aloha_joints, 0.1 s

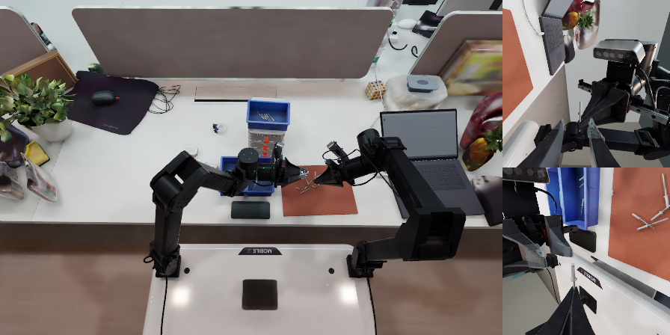R joints 2 79 61 -69 -49 4, 227 -166 174, -1 76 -65, -2 -65 -76, 1. L joints -45 112 50 59 45 -87, 256 -122 169, -1 -100 -2, 2 -2 100, 22. Camera -155 44 937, 49 0 -87, 0 -100 0
[-0.792, 1.957, 0.880, 1.038, 0.792, -1.517, 0.25, 0.042, 1.378, 1.064, -1.201, -0.858, 0.065, 0.01]

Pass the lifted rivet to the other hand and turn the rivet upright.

[-0.792, 1.956, 0.883, 1.041, 0.790, -1.518, 0.25, 0.042, 1.378, 1.068, -1.203, -0.867, 0.060, 0.00]
